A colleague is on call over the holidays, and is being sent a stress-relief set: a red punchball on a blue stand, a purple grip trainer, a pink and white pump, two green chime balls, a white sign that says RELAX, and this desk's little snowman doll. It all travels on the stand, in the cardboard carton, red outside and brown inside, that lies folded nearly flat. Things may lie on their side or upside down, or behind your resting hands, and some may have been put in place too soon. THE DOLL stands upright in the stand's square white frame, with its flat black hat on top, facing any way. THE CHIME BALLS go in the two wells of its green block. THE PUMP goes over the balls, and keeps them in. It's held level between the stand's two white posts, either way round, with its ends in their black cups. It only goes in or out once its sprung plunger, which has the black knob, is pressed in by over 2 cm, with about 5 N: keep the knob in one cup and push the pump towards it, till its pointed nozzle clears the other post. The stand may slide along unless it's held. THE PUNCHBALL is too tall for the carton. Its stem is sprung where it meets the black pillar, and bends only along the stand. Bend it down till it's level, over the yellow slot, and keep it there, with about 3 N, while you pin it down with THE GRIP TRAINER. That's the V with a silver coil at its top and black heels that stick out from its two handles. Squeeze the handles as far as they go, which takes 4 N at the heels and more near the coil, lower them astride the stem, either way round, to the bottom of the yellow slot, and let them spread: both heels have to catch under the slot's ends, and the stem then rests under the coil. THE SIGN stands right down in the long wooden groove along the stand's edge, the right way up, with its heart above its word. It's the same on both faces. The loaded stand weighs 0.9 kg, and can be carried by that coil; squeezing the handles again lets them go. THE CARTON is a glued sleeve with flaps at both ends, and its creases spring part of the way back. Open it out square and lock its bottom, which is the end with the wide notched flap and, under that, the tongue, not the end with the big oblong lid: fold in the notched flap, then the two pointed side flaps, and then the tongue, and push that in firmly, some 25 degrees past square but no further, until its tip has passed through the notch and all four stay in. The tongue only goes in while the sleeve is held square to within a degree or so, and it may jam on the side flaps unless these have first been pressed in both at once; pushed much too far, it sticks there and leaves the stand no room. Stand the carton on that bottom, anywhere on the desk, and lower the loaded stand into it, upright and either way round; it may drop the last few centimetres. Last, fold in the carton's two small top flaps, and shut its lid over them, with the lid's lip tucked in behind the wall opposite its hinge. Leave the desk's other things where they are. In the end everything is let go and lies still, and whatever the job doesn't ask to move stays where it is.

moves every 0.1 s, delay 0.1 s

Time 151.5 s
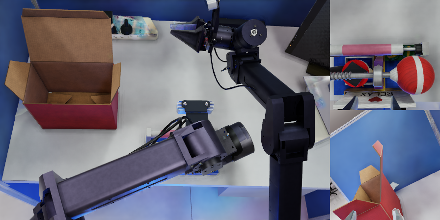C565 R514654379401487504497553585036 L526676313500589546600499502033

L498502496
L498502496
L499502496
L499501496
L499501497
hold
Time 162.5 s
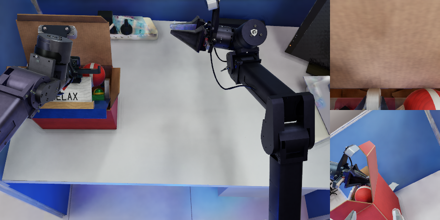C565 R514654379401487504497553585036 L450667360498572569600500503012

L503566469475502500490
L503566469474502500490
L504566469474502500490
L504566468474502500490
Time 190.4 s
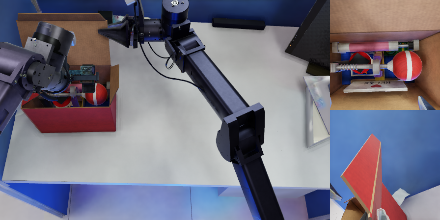C565 R470654376400500494495555584011 L455661345499590543600499504087

L532490501496499500500
L534493502495499500500
L532500501495499501500
L530507501495499501500
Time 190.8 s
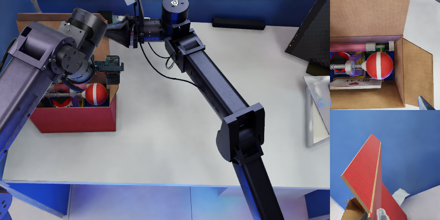C565 R470654376400500494495555584011 L468657346499592539600499504087

L517519500497499501500
L504527499
L486517500502499500500
L473503502506499499500
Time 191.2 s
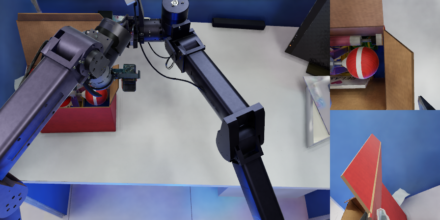C565 R470654376400500494495555584011 L472667345497594535600501505087

L466499502506500499500
L466503501504501499500
L471513501
L474520501
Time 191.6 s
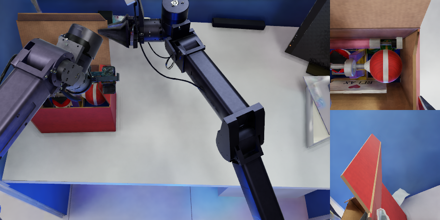C565 R470654376400500494495555584011 L461668345499592540600499506087

L483525501
L490526501
L495516500
L496506500
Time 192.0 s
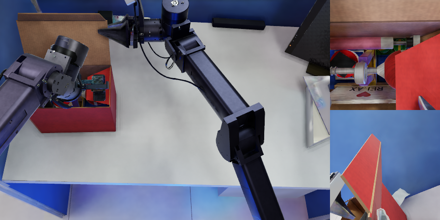C565 R470654376400500494495555584011 L455677345499592540600498505087

L497486497501500501500
L497471494502500501500
L497465492503500501500
L500470484506502501471
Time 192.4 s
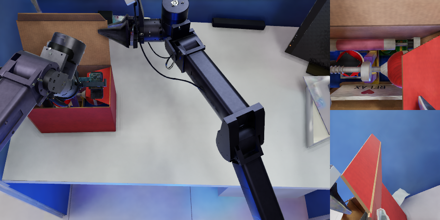C565 R470654376400500494495555584011 L455668345498590543600499505087

L503477479507504501471
L504481480508504500484
L502488488506503500500
L502493490506503500463
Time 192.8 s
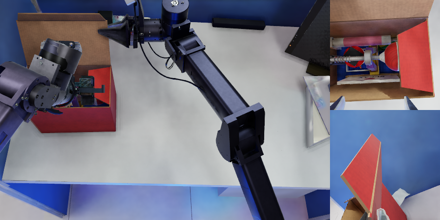C565 R470654376400500494495555584011 L456661338500587550600499501059

L503496490506503500463
L504495491506503500478
L503495494506502500495
L502496494505502500500
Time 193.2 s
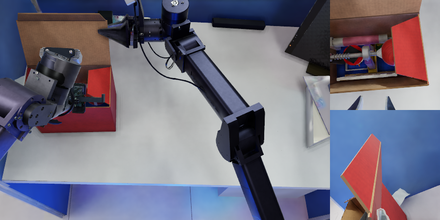C565 R470654376400500494495555584011 L457659334502583556600499498023

L502497494504502500500
L502497494504502500500
L502497495504502500500
L502497497504502500500
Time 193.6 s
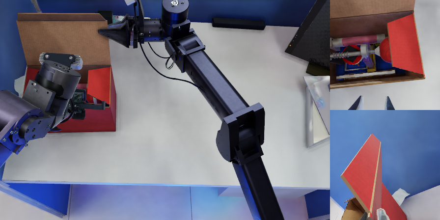C565 R470654376400500494495555584011 L458658331503580560600499496022

L501498499
hold
hold
hold
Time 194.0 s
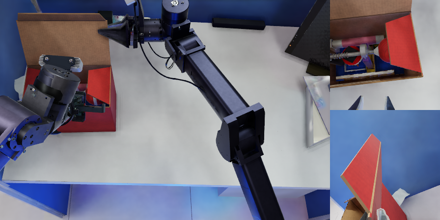C565 R470654376400500494495555584011 L458658331503579561600499495022

R500496494508501501500 L501500499502497493500
R501493488516501501500 L503501498504493486500
R501486486522501502500 L505501497505490481500
R501481485525501503500 L506500497505490480500
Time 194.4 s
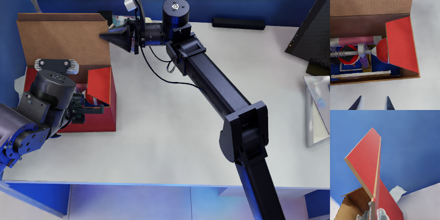C565 R471655374400501495496547588011 L458659330507577564600490500022

R500485484525501502500 L506500497504490480500
R499487482524501502500 L506500498504490480500
R499488482524500502500 L506500498505490480500
R499488481524500502500 L506500497505490479500
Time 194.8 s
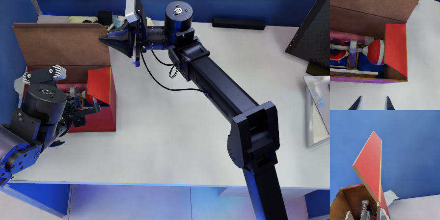C565 R472652368400501496496517598011 L460660328516569571593465513022

R499491481524500502500 L506499497505490479500
R499492481524500502500 L507499498505490479500
R500494481524500502500 L507499498505490480500
R500495480524500502500 L505499498505490480500
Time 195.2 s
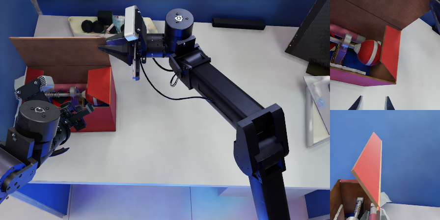C565 R472652362400501496496490599011 L462661326522560577579442522022

R499497481524500502500 L504498498505490480500
R499499481524500502500 L504498498505490480500
R499501482524500502500 L504499499505489480500
R499503482524500502500 L503499499505489480500
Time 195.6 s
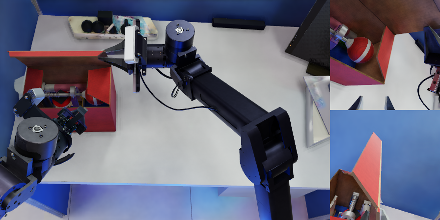C565 R472653356400501496496462593011 L464661325524549584560425527022

R499505483524500502500 L503499499505489480500
R499506484524500502500 L503498499505489480500
R499508485523500501500 L503499499505489480500
R499509486523500501500 L502499499506490480500
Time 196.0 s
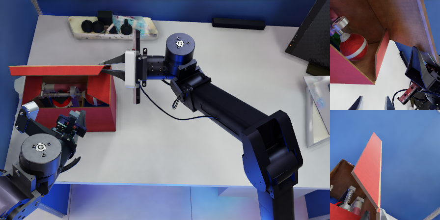C565 R473656351400501496497440580011 L465662324523540589540413529022

R499511487522500501500 L502500500506490479500
R499512489522500501500 L502500500505489479500
R499510491519500501500 L502503505504491483500
R499509493515500501500 L501506509503494488500
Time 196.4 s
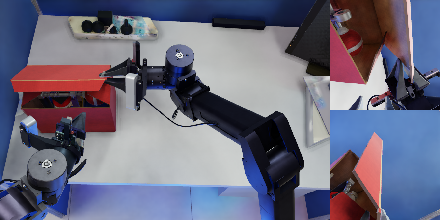C565 R473660348400500497498420560011 L466663324519529594515405526022

R499509493511499500500 L501507510503496492500
R499509493508499500500 L501505508503497493500
R499508494505499499500 L501502505502498495500
R498509494505498499500 L500499503501499497500
